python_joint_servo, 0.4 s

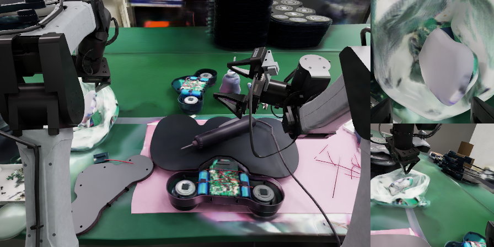R joints 1 112 54 68 -68 -8, 432 -57 213, 36 93 7, 88 -36 30, 98. L joints 3 128 127 -73 -26 -19, 487 323 160, 22 45 -87, 48 -82 -31, 65. Camera -116 13 541, 76 4 -64, 3 -100 -3
right.servo_j([0.013, 1.949, 0.938, 1.192, -1.178, -0.140])
right.gripper.move(0.098)
left.servo_j([0.060, 2.239, 2.214, -1.270, -0.448, -0.334])
left.gripper.move(0.065)

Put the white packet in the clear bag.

left.servo_j([0.038, 2.178, 2.227, -1.306, -0.461, -0.356])
left.gripper.move(0.066)
